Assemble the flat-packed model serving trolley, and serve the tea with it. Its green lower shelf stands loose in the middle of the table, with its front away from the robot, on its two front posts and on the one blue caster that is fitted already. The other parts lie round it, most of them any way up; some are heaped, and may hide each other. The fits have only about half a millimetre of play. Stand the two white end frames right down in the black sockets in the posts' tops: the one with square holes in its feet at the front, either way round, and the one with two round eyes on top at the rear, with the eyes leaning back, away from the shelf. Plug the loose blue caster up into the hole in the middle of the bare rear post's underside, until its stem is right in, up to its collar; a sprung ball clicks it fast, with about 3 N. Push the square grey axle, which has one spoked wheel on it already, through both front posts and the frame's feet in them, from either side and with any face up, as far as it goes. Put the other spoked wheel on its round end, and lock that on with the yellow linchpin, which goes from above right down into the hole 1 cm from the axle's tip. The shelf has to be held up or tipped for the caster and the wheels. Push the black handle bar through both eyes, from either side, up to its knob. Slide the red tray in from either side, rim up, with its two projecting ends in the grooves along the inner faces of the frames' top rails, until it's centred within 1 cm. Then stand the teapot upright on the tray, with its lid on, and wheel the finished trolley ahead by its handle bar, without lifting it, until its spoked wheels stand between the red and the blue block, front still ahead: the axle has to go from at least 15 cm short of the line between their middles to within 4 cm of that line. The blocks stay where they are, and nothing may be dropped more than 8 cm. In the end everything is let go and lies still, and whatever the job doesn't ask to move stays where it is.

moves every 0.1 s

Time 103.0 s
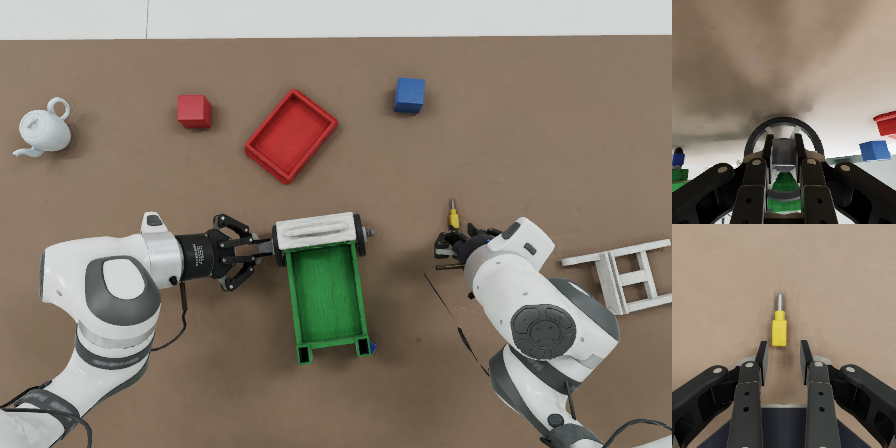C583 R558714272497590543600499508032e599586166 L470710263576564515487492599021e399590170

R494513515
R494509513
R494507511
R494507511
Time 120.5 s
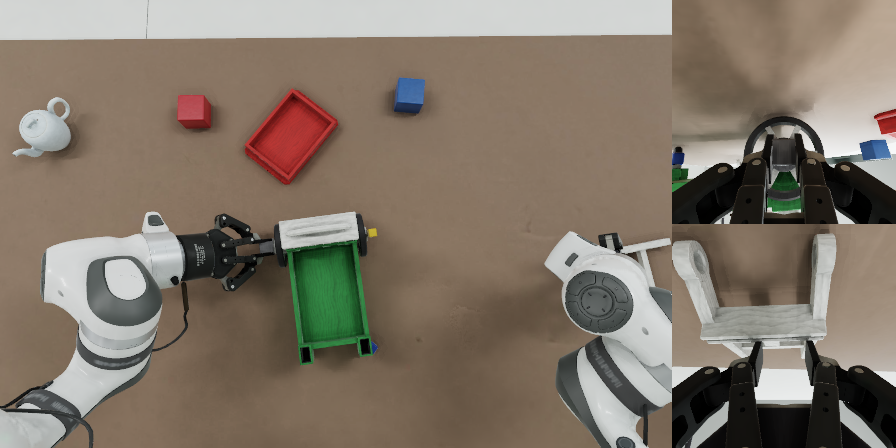C583 R626703253558581510485499599042e599582149 L470710263576564515487492599021e399590170

R530503488499498494500
R533515487499497494500
R532523490500497495500
R528530495501498497500
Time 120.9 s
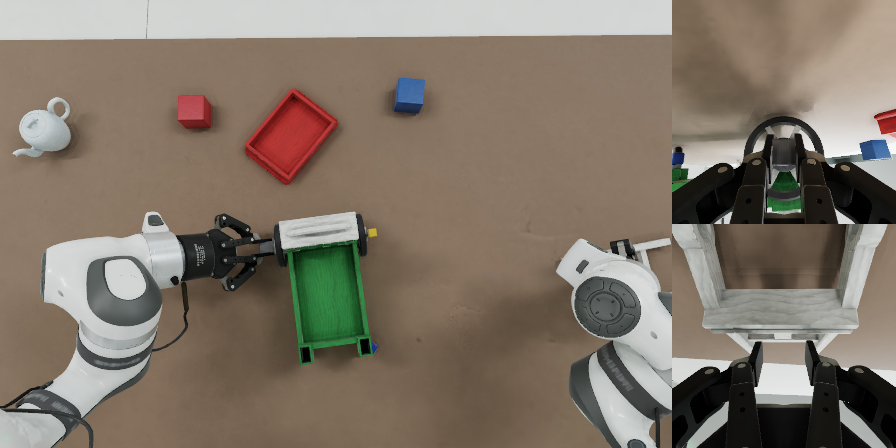C583 R634705250562578509483502599042e600582150 L470710263576564515487492599021e399590170

R522529499
R518525502
R512517503
R509509504
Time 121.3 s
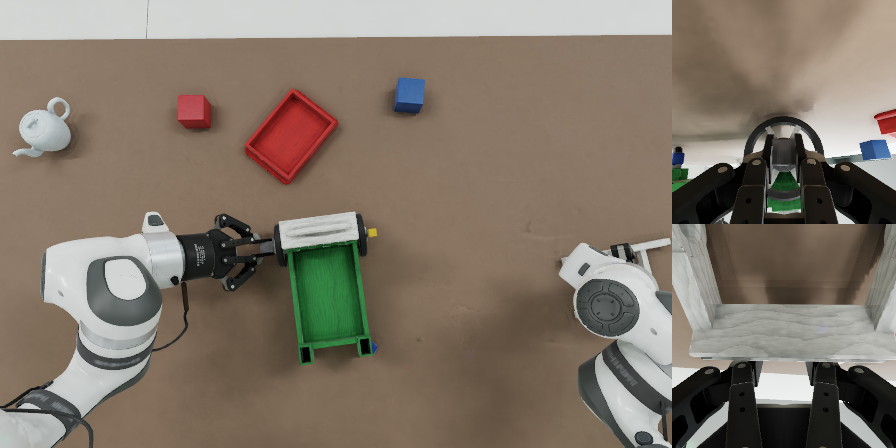C583 R637712249562578508483503599042e603583154 L470710263576564515487492599021e399590170

R507504505503499499500
R507501505503499499500
R506502504
R504503502
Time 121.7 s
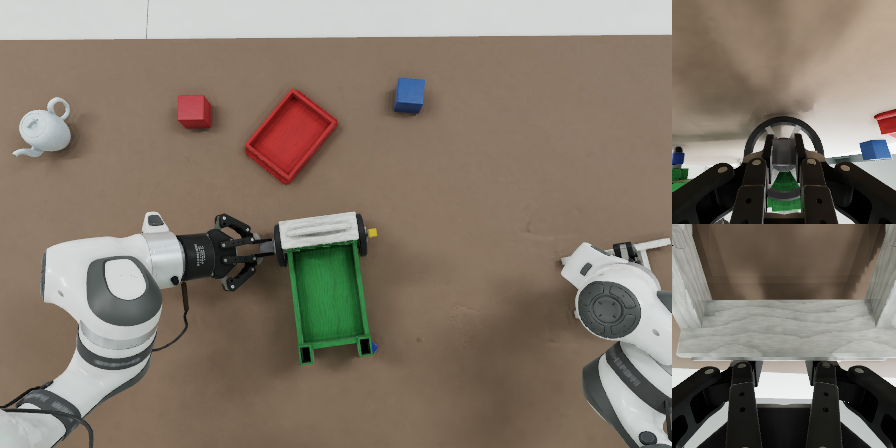C583 R639712250562578511482501598042e603583155 L470710263576564515487492599021e399590170

R502503501500500500460
R500502500500500500460
R499500500500500500460
R499499501500500500475
